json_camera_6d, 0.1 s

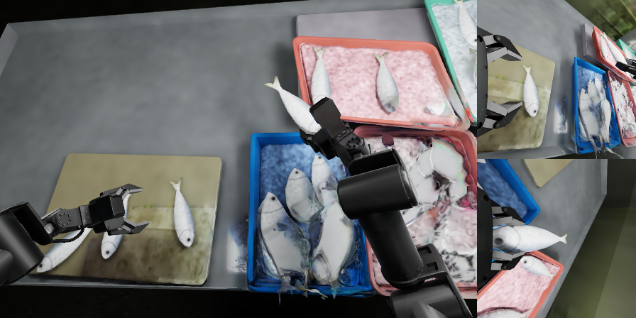R 192 -87 835, -27 -42 87, 79 -62 -5, 51. L -244 121 820, 60 -4 80, 26 96 -15, 77. Camera 959, -11 -43 -90
{"right": {"position": [0.192, -0.087, 0.835], "rotation": [-0.556, -0.669, -0.493, 0.786, -0.616, -0.050], "gripper": 0.051}, "left": {"position": [-0.244, 0.121, 0.820], "rotation": [0.754, -0.293, -0.588, 0.257, 0.955, -0.146], "gripper": 0.077}}

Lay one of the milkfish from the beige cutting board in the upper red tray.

{"right": {"position": [0.227, -0.122, 0.846], "rotation": [-0.401, -0.781, -0.479, 0.905, -0.420, -0.072], "gripper": 0.045}, "left": {"position": [-0.302, 0.144, 0.834], "rotation": [0.749, -0.406, -0.524, 0.354, 0.913, -0.202], "gripper": 0.079}}
